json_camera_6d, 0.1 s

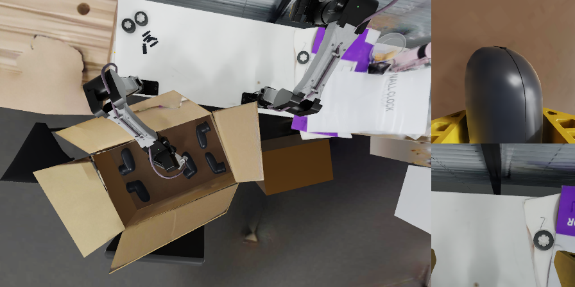R 323 -443 616, -1 -57 82, 99 10 8, 94. L -247 76 908, -18 33 93, -41 83 -38, 50. Camera 942, 6 14 -99
{"right": {"position": [0.323, -0.443, 0.616], "rotation": [0.126, -0.819, -0.560, 0.992, 0.095, 0.083], "gripper": 0.094}, "left": {"position": [-0.247, 0.076, 0.908], "rotation": [0.894, 0.449, 0.015, -0.411, 0.831, -0.376], "gripper": 0.050}}

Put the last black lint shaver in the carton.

{"right": {"position": [0.323, -0.443, 0.616], "rotation": [0.126, -0.818, -0.561, 0.992, 0.095, 0.084], "gripper": 0.094}, "left": {"position": [-0.244, 0.078, 0.904], "rotation": [0.894, 0.448, 0.000, -0.415, 0.828, -0.378], "gripper": 0.010}}
